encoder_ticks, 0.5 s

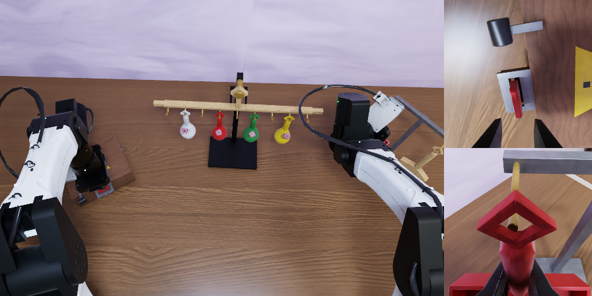R joints 4 114 77 -1 49 29, 514 -334 177, 58 -70 -41, -77 -64 2, 14. L joints 14 116 91 -66 0 -96, 366 347 102, -1 -1 -100, 94 35 -1, 26. Camera 66 59 849, 47 -1 -88, 1 -100 2
2096,3345,2926,2032,2602,2378,14,2202,3366,3087,1292,2046,958,26

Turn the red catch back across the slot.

2093,3359,2932,2027,2602,2379,0,2209,3374,3033,1349,2044,852,26
